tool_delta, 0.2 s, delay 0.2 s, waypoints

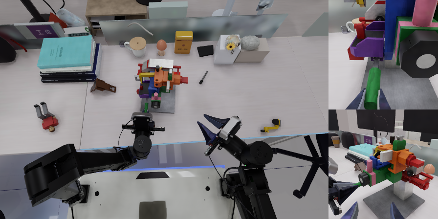R 140 547 192, -74 -1 68, 68 3 74, 34. L -70 669 271, 6 15 99, 100 1 -6, 14. Camera 793, 1 92 39, 100 -1 0

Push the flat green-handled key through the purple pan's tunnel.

R501500500500499501501 L501502511500501501486
